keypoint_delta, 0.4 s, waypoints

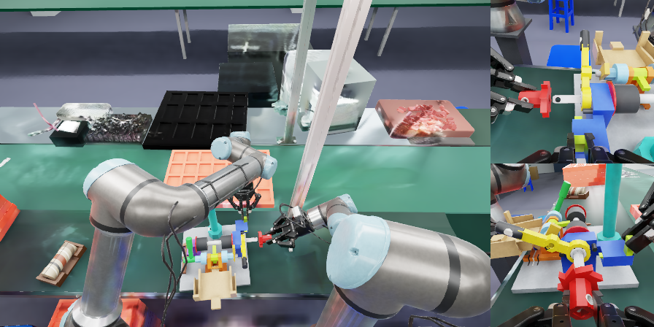R 87 901 458, -83 54 -11, -9 7 99, 27. L -2 875 534, 6 73 -68, -100 0 -9, 14. Camera 974, 0 73 68, 100 0 0

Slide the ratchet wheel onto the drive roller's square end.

R493500500498501526503497472 L499500499516500501488500499
